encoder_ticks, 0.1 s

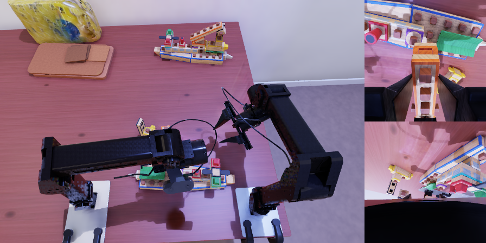R joints 6 86 68 -81 -47 64, 208 -153 165, -19 71 -68, -90 -40 -17, 49. L joints -78 99 93 -83 -13 91, 110 6 168, 24 6 -97, -21 98 1, 31. Camera -110 -43 851, 47 2 -88, 4 -100 0
2119,3027,2826,1123,1515,2781,49,1160,3179,3101,1108,1896,3084,31

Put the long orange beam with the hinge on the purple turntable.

2119,3027,2826,1123,1515,2781,50,1152,3189,3111,1133,1894,3153,0
